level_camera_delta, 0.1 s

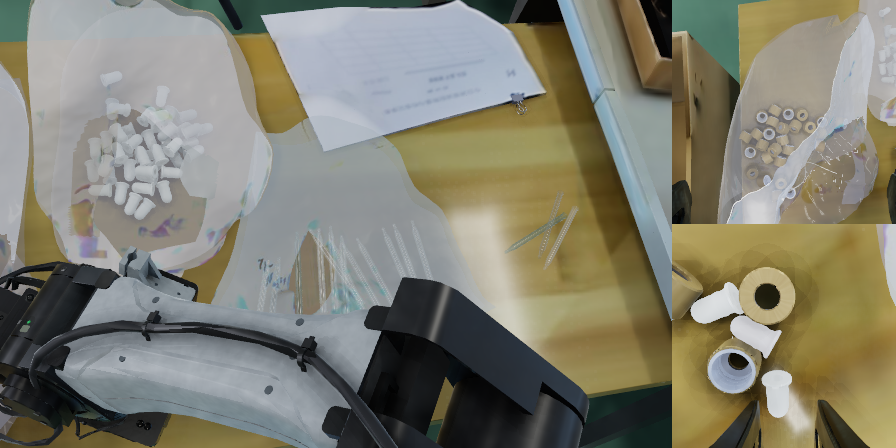R -63 682 172, 8 98 18, 94 -2 -33, 27. L -319 394 242, -4 87 49, 100 0 8, 98. Camera 707, 16 88 46, 98 -18 0

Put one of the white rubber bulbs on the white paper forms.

R498502506502499502499
